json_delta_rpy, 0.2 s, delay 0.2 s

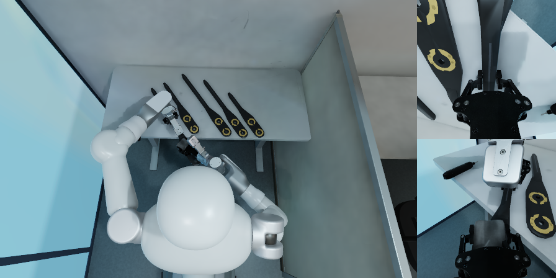R 437 115 21, 57 72 -40, 78 -62 -1, 58. L 577 193 15, 13 -4 -99, -57 81 -11, 25. Camera -4 -19 1202, 38 0 -93, 5 -100 2

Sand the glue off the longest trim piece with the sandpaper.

{"right": {"position": {"x": -11.4, "y": -14.6, "z": -0.1}, "grip": 0.57}, "left": {"grip": 0.16}}
